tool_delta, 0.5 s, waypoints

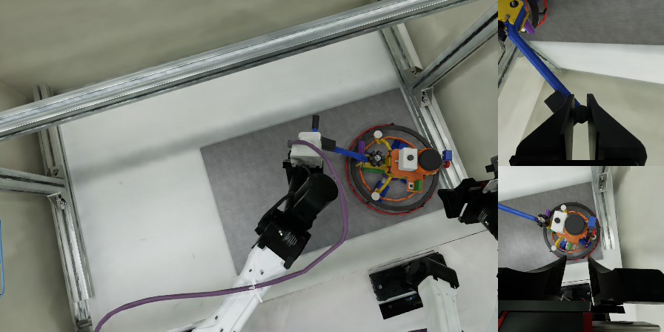R 452 745 88, -14 66 74, 99 5 13, 45. L 145 760 157, 26 49 83, -95 31 11, 16. Camera 956, 0 98 19, 100 0 0

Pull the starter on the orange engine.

R500500500500500500501 L495503502497496500485
